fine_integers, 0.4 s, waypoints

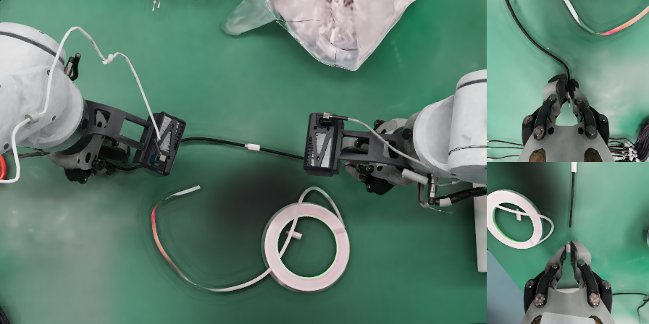R 329 -80 45, 5 28 -96, 99 -16 1, 7. L 336 237 13, -10 -31 -94, -96 29 0, 3. Camera 155 189 866, 21 -15 -97, -2 -99 15
32867,-7972,4515,-22334,-19075,-3366,713,33633,23729,1318,17035,-22972,2863,252

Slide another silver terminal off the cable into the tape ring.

27121,-5864,4788,-23115,-18174,-3422,0,33634,23731,1317,17029,-22987,2850,0
